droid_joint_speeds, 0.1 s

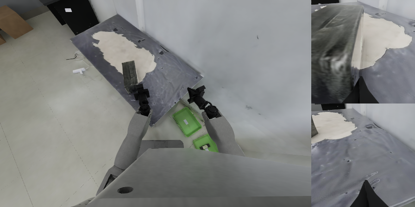R joints 20 -23 7 113 -17 -11 11, 506 -176 813, 88 43 -22, 43 -90 -2, 0. L joints -14 8 -18 -105 11 10 -34, 545 168 781, 94 24 -23, 24 -97 1, 0. Torso joints -349. Base. Camera 160 60 1422, 37 -1 -93, -1 -100 1

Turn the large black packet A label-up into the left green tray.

[-0.22, 0.09, 0.25, -0.11, 0.04, -0.02, 0.01, 1.00, -0.14, 0.15, 0.14, -0.10, 0.05, 0.00, 0.08, 1.00, 0.000, 0.000, 0.000, 0.00]
